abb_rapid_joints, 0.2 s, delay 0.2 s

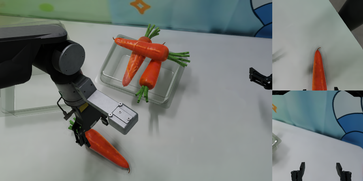R joints -5 14 24 -115 -12 53 51, 465 -313 144, 77 24 -59, 27 -96 -4, 70. L joints -102 38 127 -101 -32 11 -62, 312 112 97, -28 -17 -95, -80 59 13, 63. Camera 107 10 836, 39 1 -92, 1 -100 0
T_ROB_R: MoveAbsJ [-5.4,14.1,23.7,-115.0,-12.1,53.1,50.9], vmax, fine, tool0;
T_ROB_R: g_MoveTo 70.4;
T_ROB_L: MoveAbsJ [-102.0,38.4,126.8,-101.4,-32.4,10.7,-61.5], vmax, fine, tool0;
T_ROB_L: g_MoveTo 63.1;

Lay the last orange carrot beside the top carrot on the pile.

T_ROB_L: MoveAbsJ [-98.1,36.3,127.6,-100.7,-31.4,11.5,-57.5], vmax, fine, tool0;
T_ROB_L: g_MoveTo 63.4;
